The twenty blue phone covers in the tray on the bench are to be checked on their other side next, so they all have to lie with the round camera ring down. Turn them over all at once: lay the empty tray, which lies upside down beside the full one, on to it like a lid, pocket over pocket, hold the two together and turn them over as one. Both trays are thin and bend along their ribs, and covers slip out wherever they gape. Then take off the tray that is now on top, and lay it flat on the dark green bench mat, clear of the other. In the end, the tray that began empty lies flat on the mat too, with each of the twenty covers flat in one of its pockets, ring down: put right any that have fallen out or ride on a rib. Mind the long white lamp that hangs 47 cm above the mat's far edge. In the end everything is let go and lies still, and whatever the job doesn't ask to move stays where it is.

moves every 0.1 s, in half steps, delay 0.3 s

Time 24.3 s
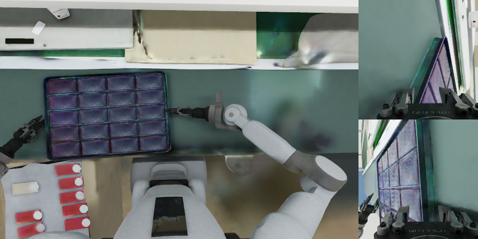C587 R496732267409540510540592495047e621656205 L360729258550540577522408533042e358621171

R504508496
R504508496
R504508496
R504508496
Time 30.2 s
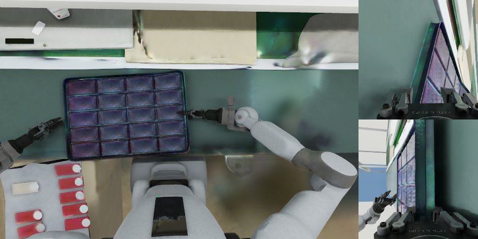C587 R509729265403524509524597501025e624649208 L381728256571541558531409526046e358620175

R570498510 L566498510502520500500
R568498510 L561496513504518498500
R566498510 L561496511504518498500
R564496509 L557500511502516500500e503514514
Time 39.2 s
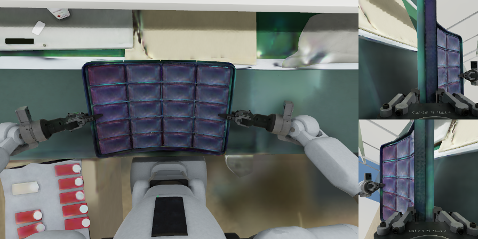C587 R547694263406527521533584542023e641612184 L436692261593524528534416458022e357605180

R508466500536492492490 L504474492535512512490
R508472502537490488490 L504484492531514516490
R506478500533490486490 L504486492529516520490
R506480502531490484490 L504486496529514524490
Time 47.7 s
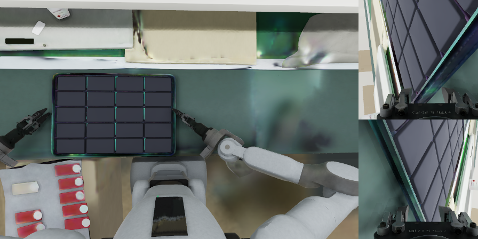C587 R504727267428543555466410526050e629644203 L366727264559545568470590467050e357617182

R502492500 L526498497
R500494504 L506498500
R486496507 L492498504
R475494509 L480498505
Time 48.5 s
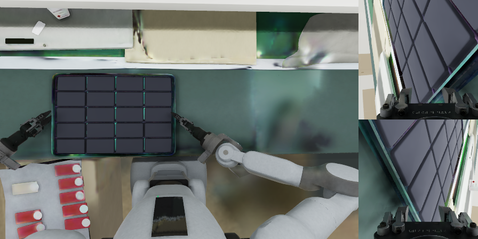C587 R501726264429544555466410527050e629644202 L371726263560545566470589467050e357613181

R510492505e507496482 L516498505
R522496501 L528498504
R524496503 L532498502
R528510502 L516498501
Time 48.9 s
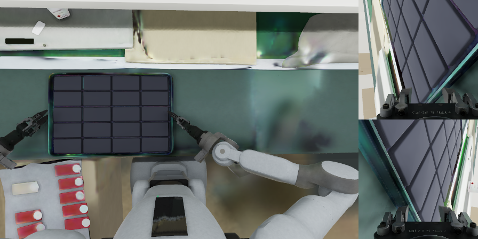C587 R499726265429543555466410527050e628646203 L368726263559545567470589467050e357614182

R532522502 L502498500
R510522501 L508500500
R484512501 L520500501
R476500499 L530498500
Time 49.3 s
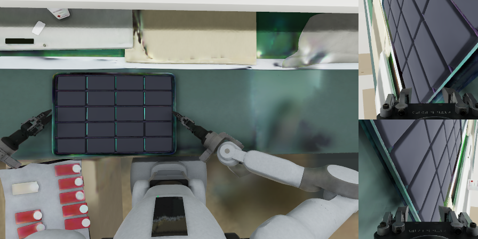C587 R504727265428543555467410527050e630644201 L372726264560545567470589467050e357613181

R488498497 L534498500
R502484498502498502494 L522498499
R506468498502498504494 L512498499
R492472498507500510494 L504498500
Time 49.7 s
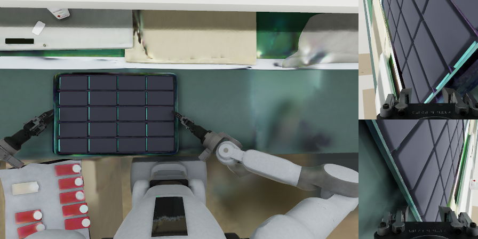C587 R503729266429543555466410527050e629646201 L375726264559545567470589467050e357612181

R476484499513500517500
R478500497509500513500e488528491
R494504504514498507500e491524489
R501498510524498505500
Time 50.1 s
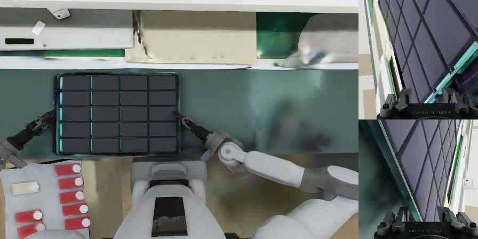C587 R503725265426537556471407523044e630645200 L377726264560545567470590467050e357612181

R503504512528498504500
R503506510528496504500
R502506506516498503460 L496498500
R502508502504500500460 L490498499
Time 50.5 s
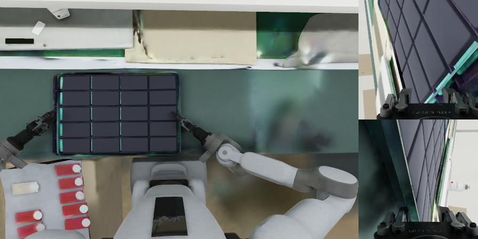C587 R501724266424526559476404510044e627650198 L377726264560544567470590467050e357612181

R498498502500500502468 L486498499
R496496502500500502488 L484498499
R498500502500500500491 L488498499
R498500502500500500491 L490500499
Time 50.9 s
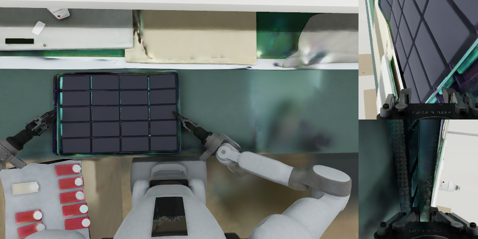C587 R502725267423519561477403501011e626652198 L376725264560544567470590467050e357612181

R500500500500500500491 L494500500
L496502500
hold
hold
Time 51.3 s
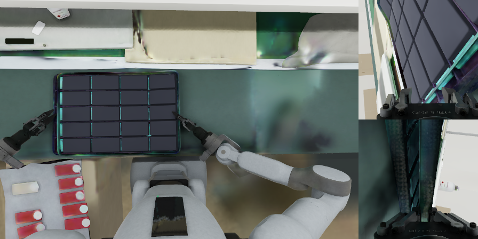C587 R501725267423519561477403501010e625653198 L374725264560544567470590467050e357612181

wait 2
R500494500492500504491 L492498504510502501500
R500486500482500507491 L484498507518504501500
R502484500477502509491 L476504505520506501500
R502484498477502509491 L470502504522506501500
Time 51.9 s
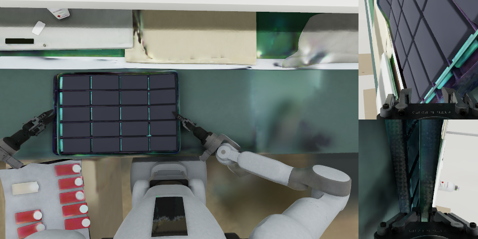C587 R501725267422519560478402502010e626652198 L374725264560543567470590469050e357613181

R502494496486500505491 L500504502512502497494
R502502494 L526508497502498492494
R502506494 L542504498501498488500
R502506494 L532504498498498492500
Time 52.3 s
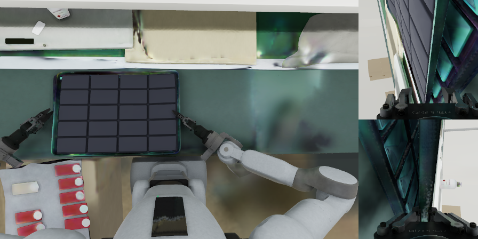C587 R501721268422521559484402515010e627649198 L372724265563532570471594483049e358622183

R502506494 L524502499498498494500
R502506494 L522500497
R502506494 L524502497500500494500
R500504496 L520502499e500508492
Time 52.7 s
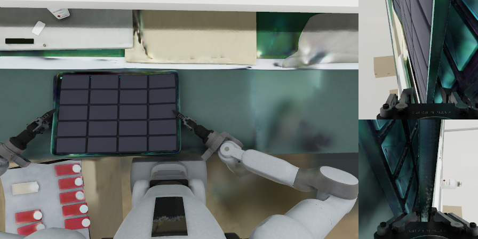C587 R501721268422522558485402516010e628649198 L378725266564528571477596483044e358624183

R500504496 L514504499500500496500
R500504496 L512500501
R500504496 L514500501500498496500
R500504498 L514500501
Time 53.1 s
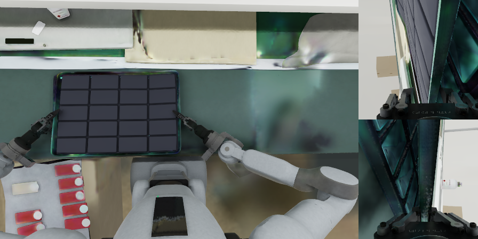C587 R502721267422522558485402516010e628649198 L381725265565526571479596483044e359624183

L514500499500500496500
L510500501
L504500500500500498460
L500500500500500500460
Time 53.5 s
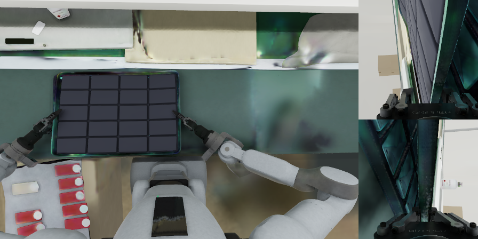C587 R502721267421522558484403516010e628649198 L384725265565525572482597483044e359625182

L500500500500500500467
L500502500498500500486
L498506498498500502490
L498508498498500502490
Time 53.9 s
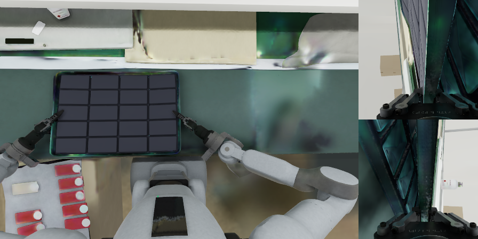C587 R502721267421522558484403516010e628649198 L385724266565523572483597484013e359625182

L498508498498500502490
L498508498
L498508498
L498508498
L498508498
L498506498
L498506498
L498506498
L498506498
L498506498
L498506498
L498506498
L498506498
L498506498
R506486500508500502491 L504488498506498500490
R512474501516498503491 L510472499512496499490
R536464502520500503491 L534460498516498497490
R553454511522502505491 L552450503518500495490
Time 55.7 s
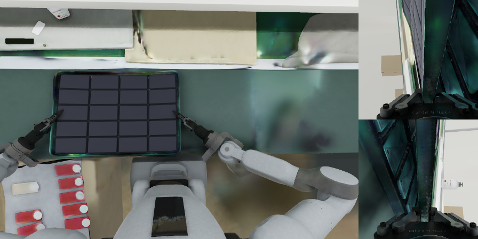C587 R502721267421522558484402516010e628648198 L385724266565523572483597485011e359625182

R561454513520502505491 L558448505518500493490
R565464516514502505491 L564460506512500495490
R571470516510504503491 L570472504506500498490
R575472516508506500491 L574476506
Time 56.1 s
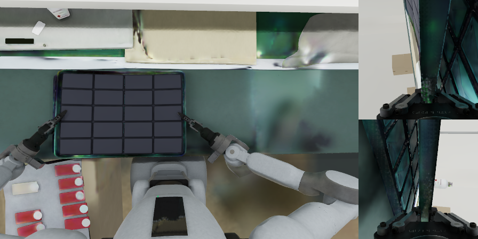C587 R509717265421515559486401506010e631645195 L392718265565515574484599494010e358623181

R577474518508506502491 L574478504
R577476520508506502491e516468471 L576482504502502496490
R575478520506508500491e514470471 L574484504e501504490
R577476520508508500491 L576484504502504496490e501506490
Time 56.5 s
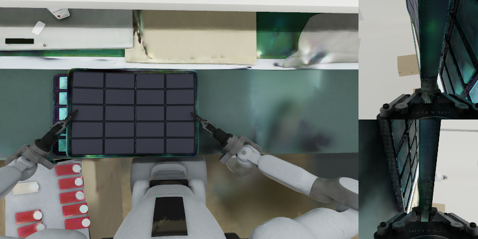C587 R523715265421512561487401503010e635638191 L406715265565513575484599497010e358620181

R579476520508508502491 L578484502
R579478520508508500491 L578484500
R579478520508508500491 L578486500502504498490
R579478520508508500491 L578486502
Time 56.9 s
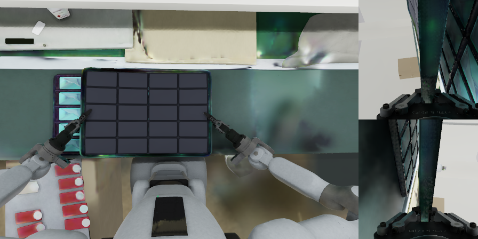C587 R537714265424512563487401503010e637632186 L420714266566512574485599497010e358621180

R577480520506508500491 L576486504
R579480520506508500491 L576486502502504496490
R579478520508508500491 L578486502502504496490
R577478520508508500491 L576486502
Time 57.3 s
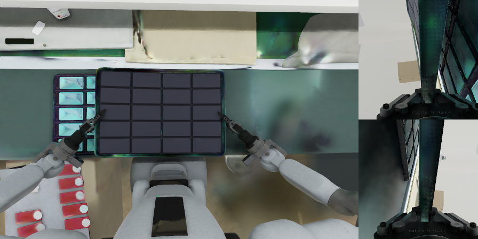C587 R552714266426512567487401504010e639626184 L435713266567513573485599497010e358623180

R579480520508508500491 L576486500502504498490
R579480518508508500491 L578486500
R577482518508508500491 L576486502e511538489
R577482518506506500491 L576488500502504498490e513542487
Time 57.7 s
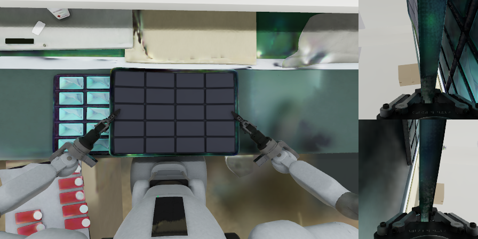C587 R567713266430511570488401504010e640622182 L450713266569513571485599497010e360629180

R577482516506506500491 L574488500
R577480516508508498491e501496486 L574486502
R577484516506508498491e501498486 L574488502500504496490
R577482516506508500491 L574490500
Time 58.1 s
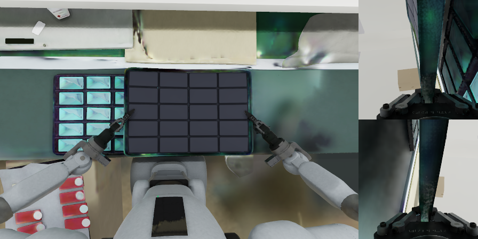C587 R582713267432511573488401504010e640621181 L464713266570513570484599497010e362636179

R579482518506508498491 L574490500500504498490
R579482520506508498491 L576490498
R579480520508506498491 L574488500502504500490
R579482518508506498491 L574490500
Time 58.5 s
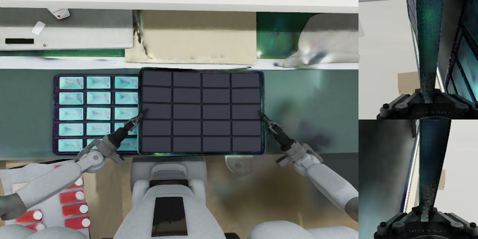C587 R596714267436512576487401505010e640620179 L479713267571514569485599496010e365645180

R577484518506508498491 L572492502500502498490e530548496
R579484518506508498491 L574494500498502498490e534550496
R577484518506506498491 L572492500
R577486518506506498491 L572492502500502500490
